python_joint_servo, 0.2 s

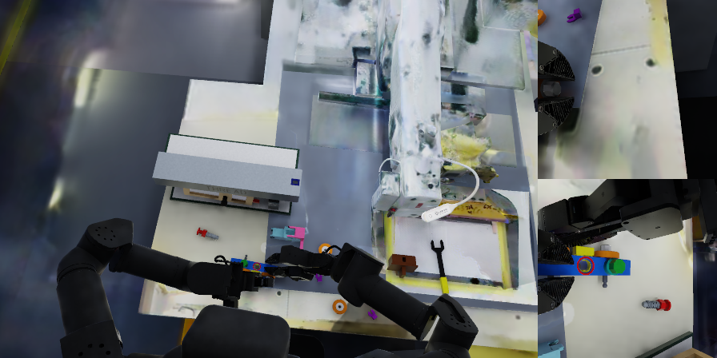R joints -34 -50 74 -103 -22 18 28, 326 -36 58, 6 70 -72, 100 -6 2, 13. L joints -68 32 -126 -106 -49 12 -26, 281 -31 24, 15 -50 -85, 8 87 -49, 18. Camera 62 -41 1441, 37 2 -93, 9 -100 1
right.servo_j([-0.595, -0.866, 1.299, -1.794, -0.385, 0.306, 0.491])
right.gripper.move(0.013)
left.servo_j([-1.179, 0.558, -2.193, -1.851, -0.854, 0.204, -0.460])
left.gripper.move(0.018)

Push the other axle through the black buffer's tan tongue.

right.servo_j([-0.590, -0.866, 1.305, -1.787, -0.386, 0.315, 0.497])
right.gripper.move(0.044)
left.servo_j([-1.177, 0.557, -2.192, -1.852, -0.855, 0.204, -0.461])
left.gripper.move(0.031)
